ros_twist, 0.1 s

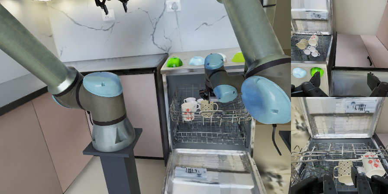R 480 -46 -760, 60 0 -80, 0 100 0, 35. L 379 371 -273, 50 1 -86, -3 100 -1, 88. Camera -564 -4 -329, 90 28 -34, 25 -96 -12

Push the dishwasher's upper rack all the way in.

right_twist: {linear: {x: 0.062, y: 0.038, z: -0.199}, angular: {x: 0.01, y: -0.06, z: 0.01}}
right_gripper: {position: 0.035}
left_twist: {linear: {x: 0.000, y: 0.000, z: 0.000}, angular: {x: 0.00, y: 0.00, z: 0.00}}
left_gripper: {position: 0.088}
